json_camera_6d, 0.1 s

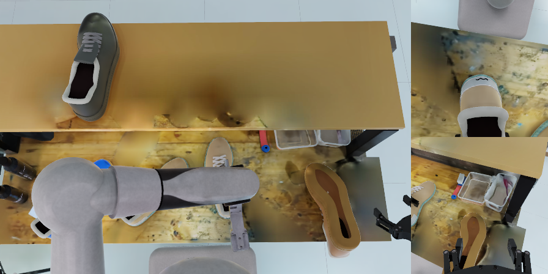R 423 160 836, -31 -54 78, 93 -36 12, 69. L 55 141 1062, -3 15 99, -98 17 -6, 65. Camera 1118, 0 -31 -95
{"right": {"position": [0.423, 0.160, 0.836], "rotation": [-0.217, -0.764, -0.608, 0.925, -0.359, 0.121], "gripper": 0.069}, "left": {"position": [0.055, 0.141, 1.062], "rotation": [0.181, 0.973, -0.145, -0.983, 0.175, -0.055], "gripper": 0.065}}

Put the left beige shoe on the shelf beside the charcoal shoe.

{"right": {"position": [0.423, 0.160, 0.836], "rotation": [-0.217, -0.764, -0.608, 0.925, -0.359, 0.121], "gripper": 0.069}, "left": {"position": [0.045, 0.136, 1.062], "rotation": [0.122, 0.992, -0.012, -0.992, 0.122, -0.043], "gripper": 0.025}}
